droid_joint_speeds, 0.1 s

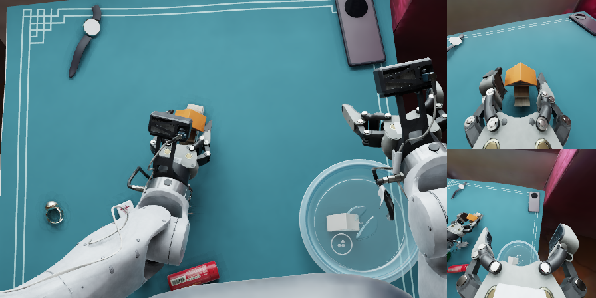R joints -88 -79 93 -127 -78 -4 64, 461 -251 284, 82 10 -56, 14 -99 3, 121. L joints 50 -77 -6 -54 22 30 24, 516 48 51, 90 -25 -36, -27 -96 0, 64. Camera 185 6 1092, 25 -2 -97, -7 -100 0

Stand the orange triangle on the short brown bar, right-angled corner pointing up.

[0.00, 0.00, 0.00, 0.00, 0.00, 0.00, 0.00, 0.00, 0.01, -0.05, 0.00, 0.11, 0.00, -0.06, 0.03, 0.81]
